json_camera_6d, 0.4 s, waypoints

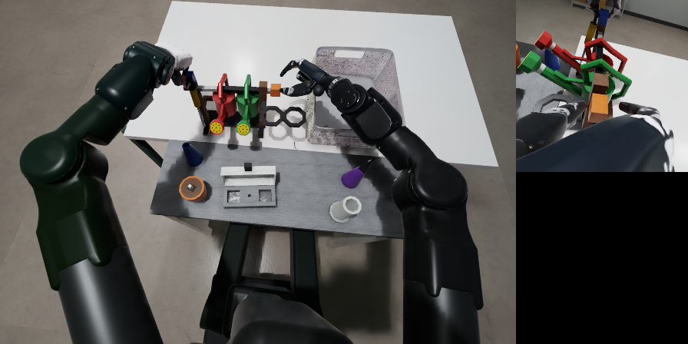R 67 -251 629, -85 4 52, 5 -99 15, 38, tips -15 78 174, -17 137 183, -23 96 122, -42 99 120, -60 102 115. L -218 -264 646, -20 28 94, 20 -93 32, 14, tips -4 102 167, -6 139 177, 4 105 117, 24 109 118, 42 111 116. Camera 717, -1 -36 -93
{"right": {"position": [0.067, -0.251, 0.629], "rotation": [-0.523, -0.151, -0.839, 0.048, -0.988, 0.148], "gripper": 0.038, "thumb": [-0.015, 0.078, 0.174], "index": [-0.017, 0.137, 0.183], "middle": [-0.023, 0.096, 0.122], "ring": [-0.042, 0.099, 0.120], "little": [-0.060, 0.102, 0.115]}, "left": {"position": [-0.218, -0.264, 0.646], "rotation": [-0.959, -0.253, -0.130, 0.201, -0.927, 0.318], "gripper": 0.014, "thumb": [-0.004, 0.102, 0.167], "index": [-0.006, 0.139, 0.177], "middle": [0.004, 0.105, 0.117], "ring": [0.024, 0.109, 0.118], "little": [0.042, 0.111, 0.116]}}

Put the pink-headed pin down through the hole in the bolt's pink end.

{"right": {"position": [0.067, -0.251, 0.629], "rotation": [-0.523, -0.163, -0.837, 0.050, -0.986, 0.161], "gripper": 0.044, "thumb": [-0.015, 0.079, 0.174], "index": [-0.017, 0.136, 0.183], "middle": [-0.023, 0.096, 0.122], "ring": [-0.042, 0.099, 0.120], "little": [-0.060, 0.102, 0.115]}, "left": {"position": [-0.222, -0.262, 0.651], "rotation": [-0.957, -0.259, -0.127, 0.203, -0.918, 0.340], "gripper": 0.000, "thumb": [-0.004, 0.102, 0.167], "index": [-0.006, 0.139, 0.177], "middle": [0.004, 0.105, 0.117], "ring": [0.024, 0.109, 0.118], "little": [0.042, 0.111, 0.116]}}
